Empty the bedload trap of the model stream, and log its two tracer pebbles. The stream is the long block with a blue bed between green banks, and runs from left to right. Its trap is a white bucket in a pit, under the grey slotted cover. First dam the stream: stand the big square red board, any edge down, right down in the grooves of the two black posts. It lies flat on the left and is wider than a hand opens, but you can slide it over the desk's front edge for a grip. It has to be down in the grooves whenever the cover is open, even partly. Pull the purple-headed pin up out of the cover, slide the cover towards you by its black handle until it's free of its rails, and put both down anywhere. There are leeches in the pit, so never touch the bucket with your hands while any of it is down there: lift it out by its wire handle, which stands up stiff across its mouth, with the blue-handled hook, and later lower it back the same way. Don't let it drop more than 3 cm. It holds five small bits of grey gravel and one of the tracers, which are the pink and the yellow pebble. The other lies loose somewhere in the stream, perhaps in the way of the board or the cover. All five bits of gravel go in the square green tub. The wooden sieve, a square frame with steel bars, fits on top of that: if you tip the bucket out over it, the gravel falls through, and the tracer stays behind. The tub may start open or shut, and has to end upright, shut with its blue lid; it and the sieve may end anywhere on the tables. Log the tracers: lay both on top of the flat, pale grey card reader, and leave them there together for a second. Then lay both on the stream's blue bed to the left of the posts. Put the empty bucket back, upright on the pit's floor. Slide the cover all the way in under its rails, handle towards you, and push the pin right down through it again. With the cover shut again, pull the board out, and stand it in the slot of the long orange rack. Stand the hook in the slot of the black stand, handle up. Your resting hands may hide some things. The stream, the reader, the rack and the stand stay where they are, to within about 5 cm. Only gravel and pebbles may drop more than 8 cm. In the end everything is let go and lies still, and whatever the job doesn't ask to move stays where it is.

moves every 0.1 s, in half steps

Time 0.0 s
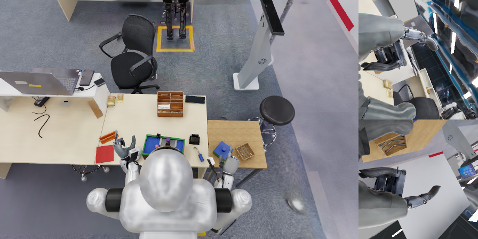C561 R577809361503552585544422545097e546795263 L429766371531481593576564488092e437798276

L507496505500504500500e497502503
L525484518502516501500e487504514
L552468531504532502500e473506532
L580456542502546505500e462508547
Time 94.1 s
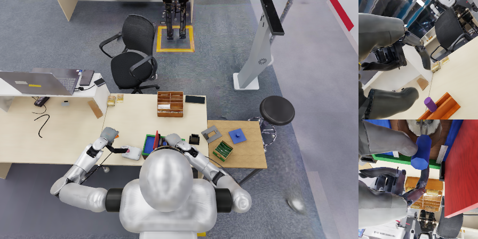C561 R481812376473596504454484587023e562791312 L398810387474590536452521415037e362767297

R503482503
R501472503
R501460503
R498446504
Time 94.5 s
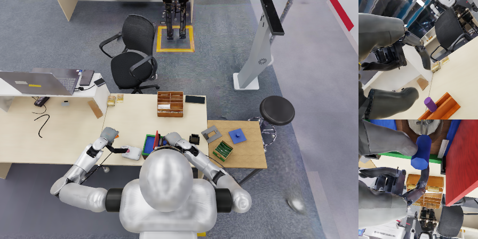C561 R482806376474596503454484587023e562790313 L398810387474590536452521415037e362767297

R498442504
R498438504
R499438502e479496504
R497438501e473496501
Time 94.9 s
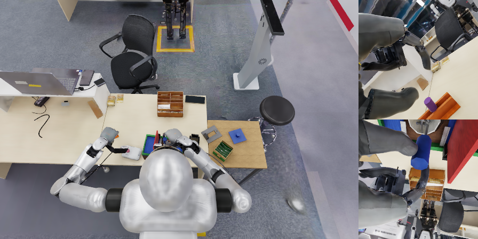C561 R482795376474597504454484587023e560789315 L398810387474590536452521415037e362767297

R493440497
R495440498
R497438503
R497460503
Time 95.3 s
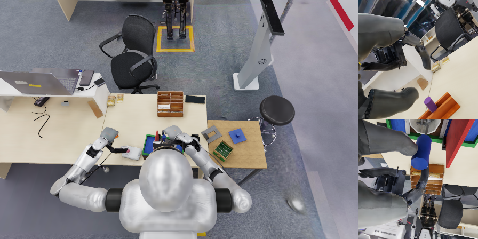C561 R481785376474596504454484587023e556788317 L398810387474590536452521415037e362767297

R497482501e486500496
R500496500e490502493
R497498497
hold
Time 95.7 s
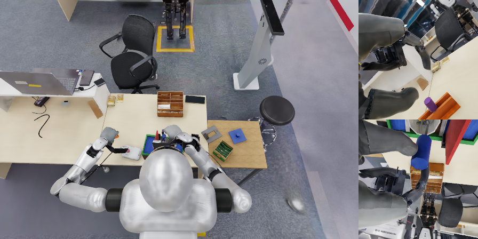C561 R481784376473596504454484587023e554788316 L398810387474590536452521415037e362767297

hold
hold
hold
hold
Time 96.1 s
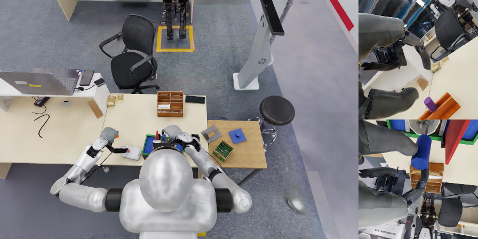C561 R481783376473596504454484587023e554788316 L398810387474590536452521415037e362767297

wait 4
R504496500501502503490e499504493
R519490497503510508490e496514474
R542484494505522513490e494528449
R568482490504532515490e491534426
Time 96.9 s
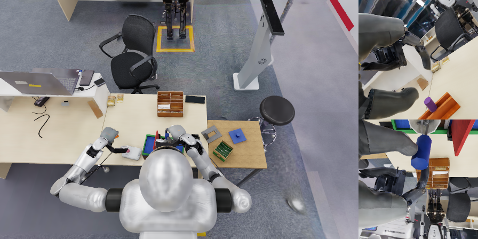C561 R488780376468594512465477591023e553791309 L398810387474590536452521415037e362767297

R595486487504542515490e489536410
R617494482503550512490e489532401
R631504475500552509490e490526399
R627510470498548505490e490516408
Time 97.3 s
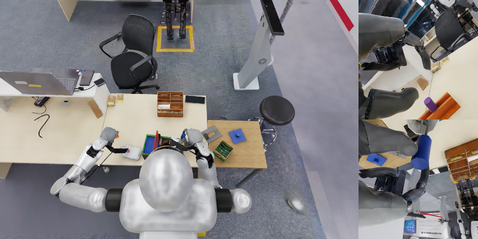C561 R510777374467591526497472596023e552797293 L398810387474590536452521415037e362767297

R605512470495540502490e493508427
R563510475496524500490e494504454
R523506486497508501490e498502479
R502504495
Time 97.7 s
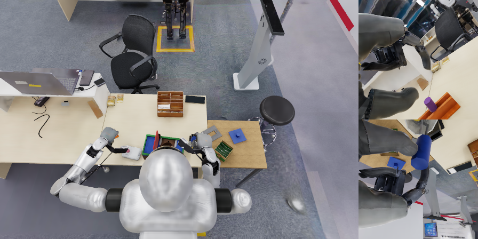C561 R525778370472591530516474595023e551798283 L398810387474590536452521415037e362767297

hold
hold
hold
hold
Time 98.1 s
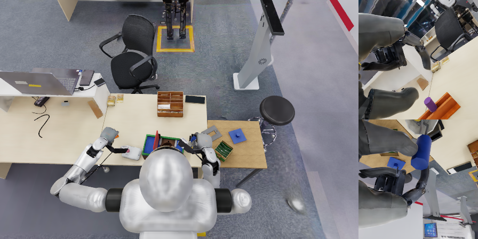C561 R525778370472591530516474595023e551798282 L398810387474590536452521415037e362767297

R505518502498504499490e503502493
R521560507493510497490e512504473
R538612503484514493490e519504452
R549642493481516488490e523502438
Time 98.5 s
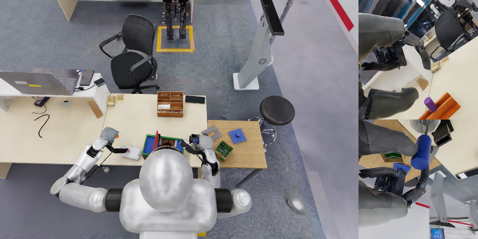C561 R529789372475593528522478595023e553798278 L398810387474590536452521415037e362767297

R547634481484514486490e522500440
R532596477487508490490e517498457
R513544486493504495490e509500480
R504510495
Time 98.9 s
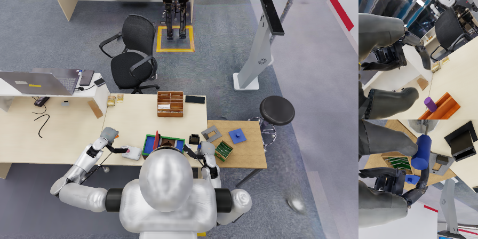C561 R536808369483596522527483595023e556798269 L398810387474590536452521415037e362767297

hold
hold
hold
hold
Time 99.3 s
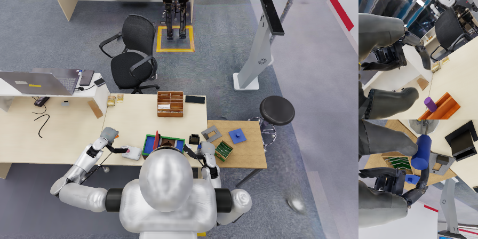C561 R536808369483596522527483595023e556798269 L398810387474590536452521415037e362767297

hold
hold
hold
hold
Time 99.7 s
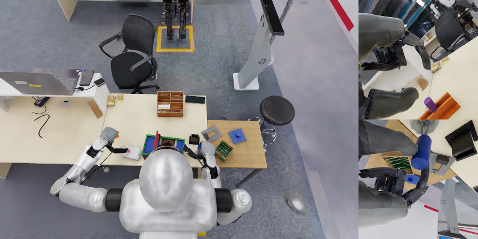C561 R536808369484596522528483595023e556798269 L398810387474590536452521415037e362767297

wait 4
R500508500
R500514500
R498518499
R498518499
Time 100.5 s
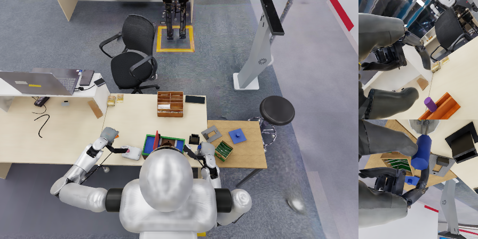C561 R536811368483596522528483595023e557798269 L398810387474590536452521415037e362767297

R500518500e520502500
R500518500e522502501
R504518502
R501518503
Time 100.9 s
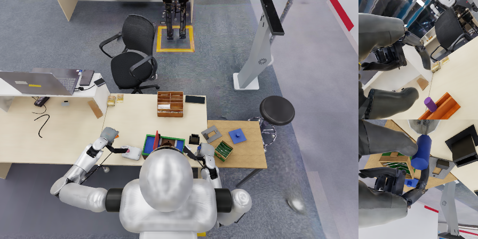C561 R536814368484596522528483595023e559799269 L398810387474590536452521415037e362767297

R497510507
R492504514
R488498519
R488498519
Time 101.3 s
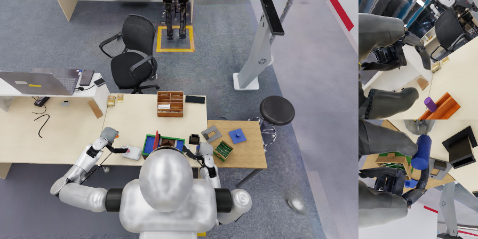C561 R535816371483596521527484595023e558799271 L398810387474590536452521415037e362767297

R490498518
R490498518
R494470513
R497440507
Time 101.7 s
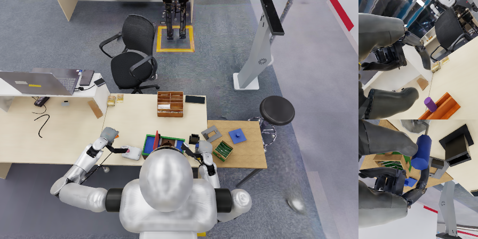C561 R533812373484597521527484595023e557799274 L398810387474590536452521415037e362767297

R496438518502490501490
R494452528502478501490
R501462538504470500490
R503466543504468500490
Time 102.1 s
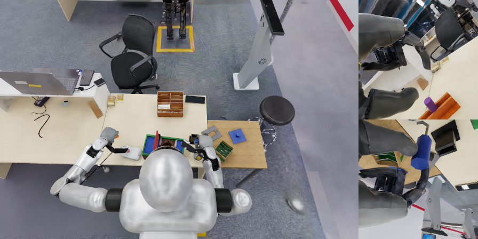C561 R532804377479596518510484598023e561799283 L398810387474590536452521415037e362767297

R506470546503468497490
R503468547503466497490
R503468547503466499490
R505466548503466499490
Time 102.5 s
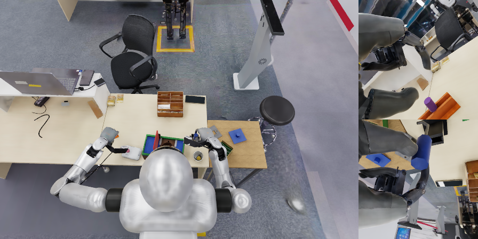C561 R531798385475596512485484597023e569797297 L398810387474590536452521415037e362767297

R506478531503482497490
R509488515
hold
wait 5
R496502505500496500490e503496508
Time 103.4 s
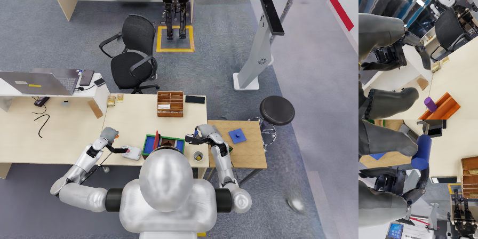C561 R531796388475596512480483596023e573795303 L398810387474590536452521415037e362767297

R481506514500486500490e516490524
R468512523501472503490e530480541
R475516533502466501490e541468555
R492520538501468498490e548460560
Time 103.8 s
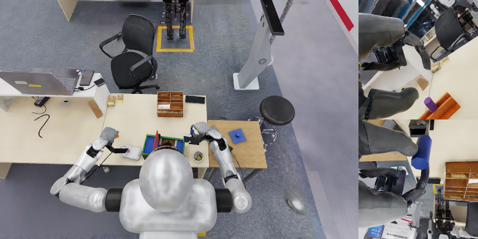C561 R525800392472596506460483590023e579791310 L398810387474590536452521415037e362767297

R511518540501472498490e550454559
R531516540502478496490e547454551
R539512535502486496490e540460539
R531504524501492498490e524474524
